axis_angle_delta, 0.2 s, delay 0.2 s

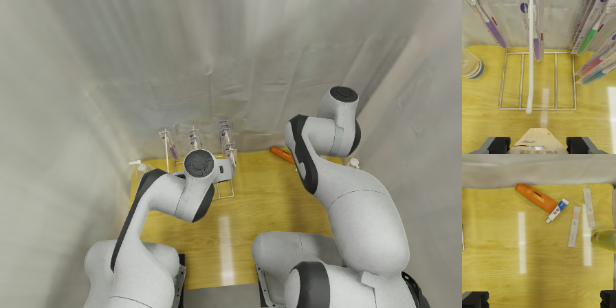R 329 -348 347, -2 0 -100, 3 -100 0, 78. L 255 40 320, 27 7 -96, 12 -99 -4, 41. Camera -91 -42 1126, 48 -2 -88, -5 -100 -1

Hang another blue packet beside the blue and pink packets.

right position: 0.0 0.0 0.0; rotation: 0.48 -0.30 0.83 0.1
left position: 0.4 -8.0 0.0; rotation: -0.54 -0.81 -0.24 3.5; gripper: 3.6
